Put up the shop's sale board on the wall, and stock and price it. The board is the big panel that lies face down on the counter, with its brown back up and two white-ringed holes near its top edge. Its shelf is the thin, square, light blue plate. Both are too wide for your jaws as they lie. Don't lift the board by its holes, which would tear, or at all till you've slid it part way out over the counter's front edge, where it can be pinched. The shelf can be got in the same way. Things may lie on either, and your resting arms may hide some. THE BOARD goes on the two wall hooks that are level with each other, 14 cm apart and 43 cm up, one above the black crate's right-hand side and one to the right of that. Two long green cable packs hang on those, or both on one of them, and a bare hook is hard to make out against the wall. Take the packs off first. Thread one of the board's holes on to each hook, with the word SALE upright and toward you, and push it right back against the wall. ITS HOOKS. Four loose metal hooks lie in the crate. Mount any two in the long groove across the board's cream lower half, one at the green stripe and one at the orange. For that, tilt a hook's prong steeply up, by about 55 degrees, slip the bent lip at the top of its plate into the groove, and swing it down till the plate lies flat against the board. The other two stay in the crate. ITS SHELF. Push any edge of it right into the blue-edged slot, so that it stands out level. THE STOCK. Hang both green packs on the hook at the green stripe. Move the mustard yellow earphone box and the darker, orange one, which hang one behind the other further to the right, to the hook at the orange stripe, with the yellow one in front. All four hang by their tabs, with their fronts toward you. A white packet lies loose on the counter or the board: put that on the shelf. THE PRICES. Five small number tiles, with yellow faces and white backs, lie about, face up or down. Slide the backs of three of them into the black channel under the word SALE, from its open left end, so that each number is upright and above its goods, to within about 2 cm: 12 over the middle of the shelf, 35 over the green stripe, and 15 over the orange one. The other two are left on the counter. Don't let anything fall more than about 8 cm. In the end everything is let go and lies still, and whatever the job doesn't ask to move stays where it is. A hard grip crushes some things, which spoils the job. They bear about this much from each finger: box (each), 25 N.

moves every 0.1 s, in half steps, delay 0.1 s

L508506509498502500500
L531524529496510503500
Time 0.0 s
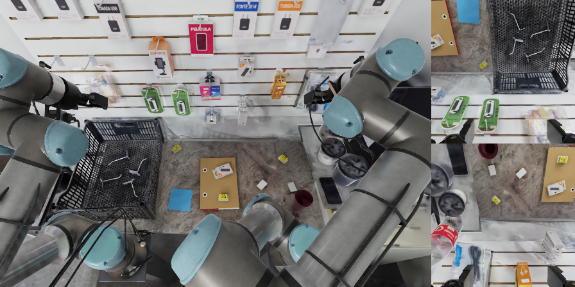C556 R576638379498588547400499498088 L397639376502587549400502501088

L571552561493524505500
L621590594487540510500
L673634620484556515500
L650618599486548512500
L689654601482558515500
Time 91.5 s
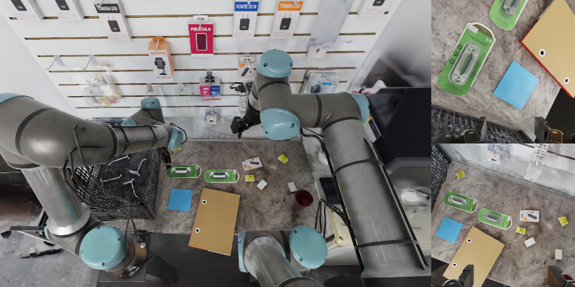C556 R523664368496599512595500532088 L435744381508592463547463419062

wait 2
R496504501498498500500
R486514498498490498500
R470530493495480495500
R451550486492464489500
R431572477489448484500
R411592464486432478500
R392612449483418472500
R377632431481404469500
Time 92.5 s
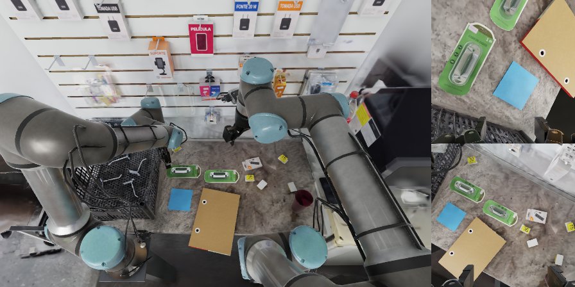C556 R514673365501600506584495554088 L435744381508592463546463419062

R366648408480392463500
R360660385479380459500
R360670361478370455500
R394632385484398464500
R402638368486392462500
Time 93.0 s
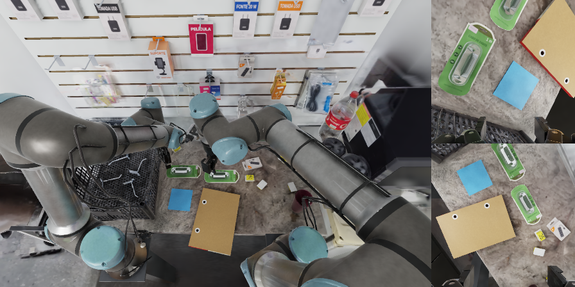C556 R496693352517598501544491589088 L435744381508592463546463419062

R411642350485384460500
R417658323486370454500
R438626354490394461500
R449630338491386457500
R466632325492380453500
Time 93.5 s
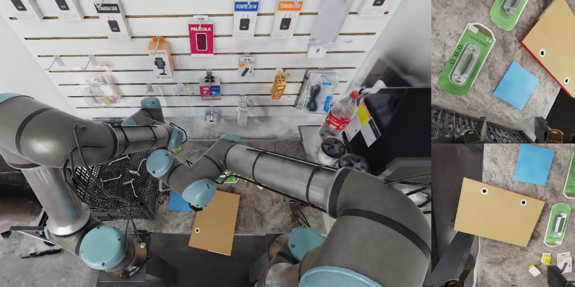C556 R482714330535593510485495599088 L435744381508592463546463419062

R481642307493368446500
R497646296495360442500
R517642295498356439500
R535634304501358441500
R552622319505364441500
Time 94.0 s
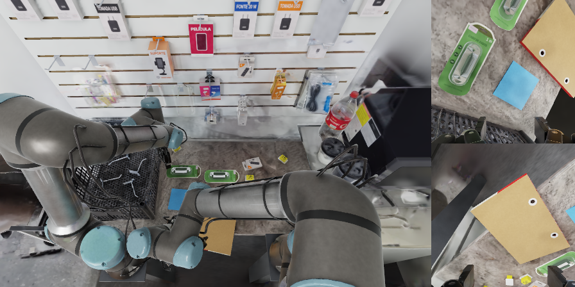C556 R480737299544582538422513562088 L435744381508592463546463419062

R561608340507372444500
R569594361510382448500
R568580382513394453500
R565566402514406459500
R558554422513420466500
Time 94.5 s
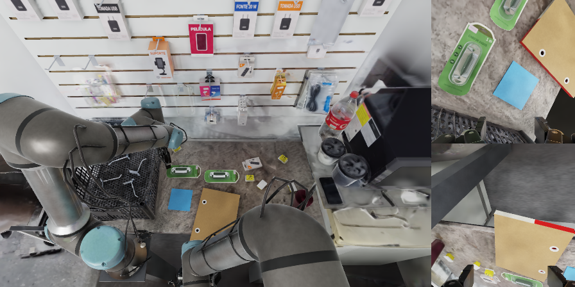C556 R489752277531569566407535507088 L435744381508592463546463419062

R549542441512436472500
R536530460509454478500
R524518476506470487500
R514510486503484491500
R507506493501492496500
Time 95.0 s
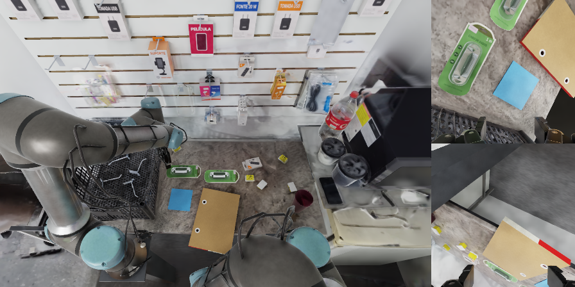C556 R494756270520562575413546485088 L435744381508592463546463419062

R504502497
hold
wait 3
R499504504503498495500
R492514515510496484500
R483530531519492467500
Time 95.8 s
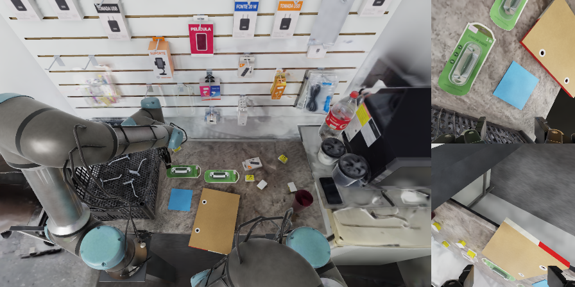C556 R495757269519561577414549483088 L435744381508592463546463419062

R470548550530488447500
R460568567539482427500
R454588580544478408500
R452608589544474396500
R452624593543472388500
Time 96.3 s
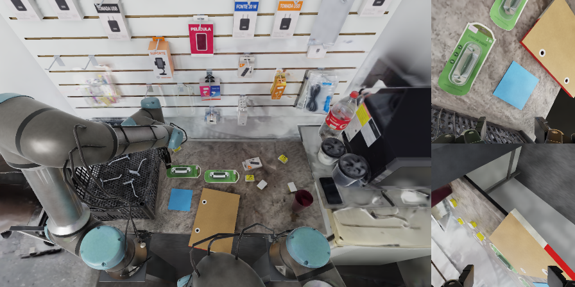C556 R490766278529538588437577488088 L435744381508592463546463419062

R458634590536472387500
R467634582529474392500
R477624571521478405500
R484598553515484429500
R492568536508490452500
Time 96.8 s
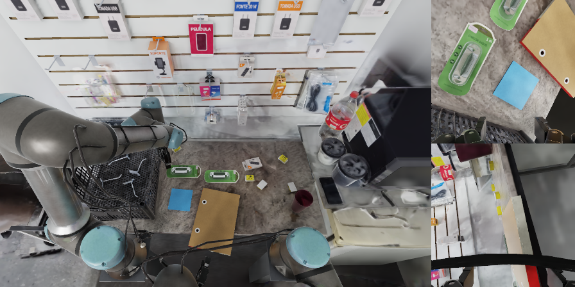C556 R485783289529508595484599497088 L435744381508592463546463419062

R495540521506496473500
R498522512502498486500
R499510506501500494500
R499504504
hold
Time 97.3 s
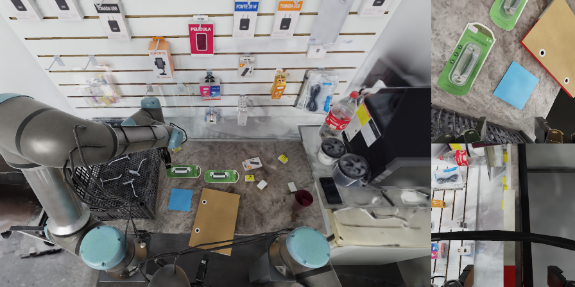C556 R484790293526500596500600500088 L435744381508592463546463419062

hold
hold
hold
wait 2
R504500510500502500460
R507498521500502500460
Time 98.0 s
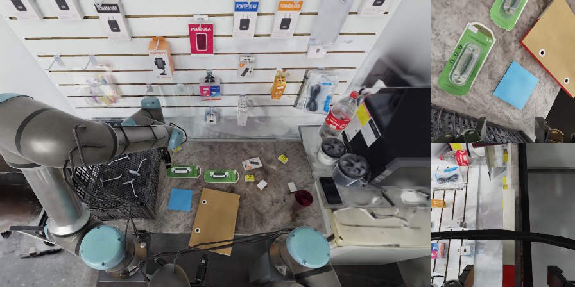C556 R484790293527500596500600500088 L435744381508592463546463419062

R507500521500502500460
R509498529
R510498535500504500467
R509498529500504500483
R509498533500504500494
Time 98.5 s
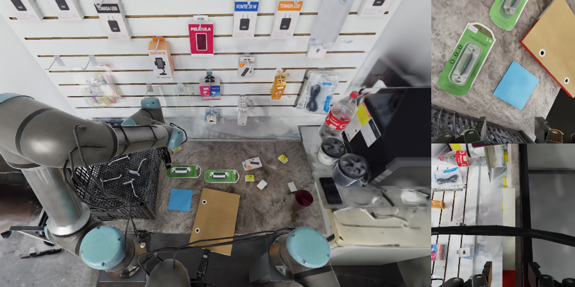C556 R485790297528500596500600500048 L435744381508592463546463419062

R510498535500504502494
R507498529
R507498533500504502500
R510498537
R507498531
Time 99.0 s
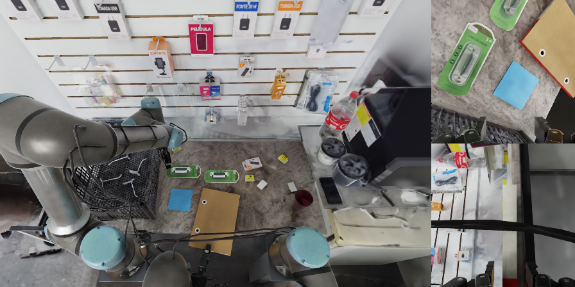C556 R487790301530500595500600500042 L435744381508592463546463419062

R510498535500504500500
R510498537
R509498531
R509498533500504500500
R510498535
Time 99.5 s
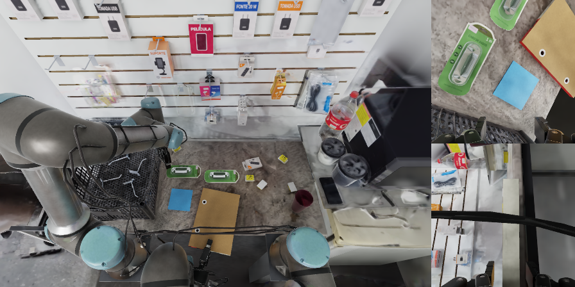C556 R488790307532500595500600500042 L435744381508592463546463419062

R507498529
R505498521500504500460
R502498512500502500460
R501498506500502500460
hold
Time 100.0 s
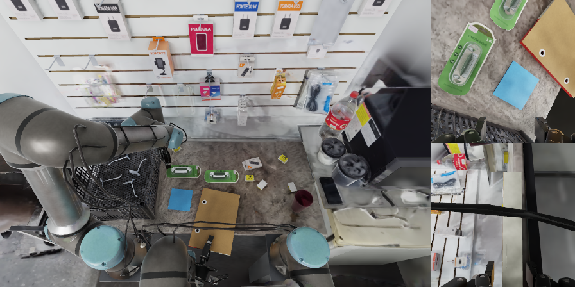C556 R489790311533500594500600500036 L435744381508592463546463419062

R500498502500500500471
R500498500500500502483
R500498500500500502483
R500498500500500502483
hold
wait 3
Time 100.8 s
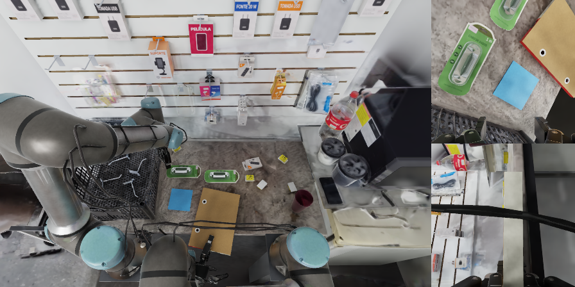C556 R489789311533500594500600500018 L435744381508592463546463419062

R500490500
R500478500
R500466500
R500462500
R500458500
R500456500
R500454500
